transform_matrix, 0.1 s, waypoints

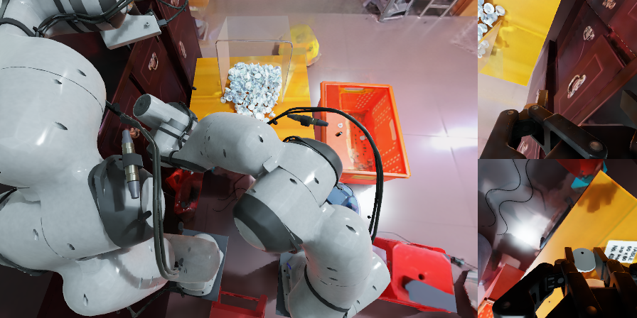R 430 294 64, 19 -17 -97, 77 63 4, 31. L 593 427 396, 29 17 -94, -50 87 0, 89. Camera 67 0 845, 36 12 -92, 16 -98 -7
right matrix: -0.607 0.773 0.188 0.430 0.753 0.634 -0.175 0.294 -0.254 0.035 -0.967 0.064; gripper: 0.031
left matrix: -0.815 -0.501 0.293 0.593 -0.470 0.866 0.174 0.427 -0.341 0.004 -0.940 0.396; gripper: 0.089

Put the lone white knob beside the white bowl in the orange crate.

right matrix: -0.622 0.766 0.163 0.441 0.740 0.643 -0.197 0.214 -0.256 -0.002 -0.967 0.079; gripper: 0.000
left matrix: -0.821 -0.492 0.290 0.593 -0.462 0.871 0.167 0.427 -0.335 0.003 -0.942 0.396
